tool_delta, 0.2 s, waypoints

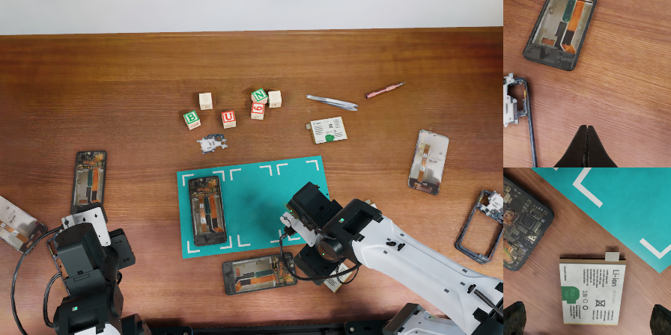R 154 841 129, 0 100 -1, 71 1 71, 79. L -276 818 160, -23 76 61, 94 1 35, 0. Camera 907, 1 94 35, 100 -1 0

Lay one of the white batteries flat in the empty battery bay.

R489503508499501498501
